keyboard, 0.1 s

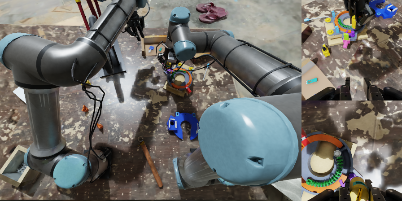R 121 630 468, 0 100 0, -99 0 12, 31. L -48 562 619, 38 87 -32, -65 0 -76, 28. Camera 780, 2 93 36, 100 -2 0

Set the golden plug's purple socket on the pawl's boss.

R> f5 w1 x31
